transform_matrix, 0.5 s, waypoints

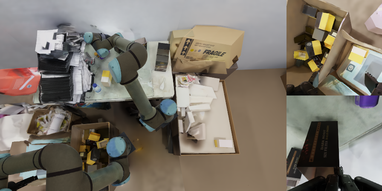R 748 -265 132, 14 -71 -69, 98 20 0, 2. L 152 738 166, 1 -22 -98, 18 96 -21, 87. Camera -110 84 1186, 27 -20 -94, -60 -80 0
right matrix: -0.140 0.980 0.141 0.748 0.681 0.199 -0.705 -0.265 -0.719 -0.002 -0.695 0.132; gripper: 0.002
left matrix: -0.983 0.182 0.014 0.152 0.174 0.961 -0.216 0.738 -0.053 -0.210 -0.976 0.166; gripper: 0.087

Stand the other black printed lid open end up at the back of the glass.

right matrix: -0.142 0.980 0.140 0.748 0.680 0.199 -0.705 -0.265 -0.719 -0.005 -0.695 0.113
left gripper: 0.088
